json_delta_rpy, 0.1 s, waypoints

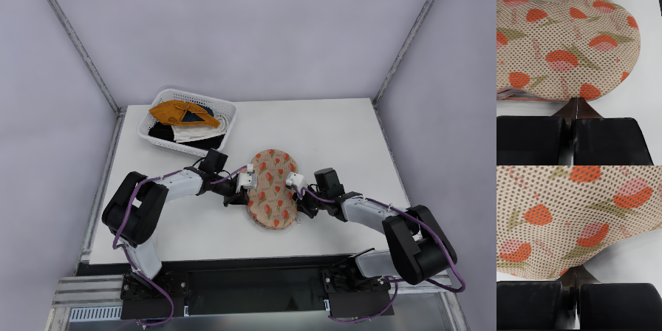R 241 -157 21, 36 58 -73, 85 -53 -1, 0. L 254 16 55, -12 -84 -53, -99 10 7, 0. Camera -163 19 953, 53 -1 -85, -3 -100 -1

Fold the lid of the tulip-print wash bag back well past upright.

{"right": {"position": {"x": 3.4, "y": 5.0, "z": 2.0}, "rotation": {"roll": 1.3, "pitch": -0.4, "yaw": 0.7}}, "left": {"position": {"x": 7.1, "y": -11.8, "z": 21.7}, "rotation": {"roll": -1.9, "pitch": -2.7, "yaw": -0.4}}}
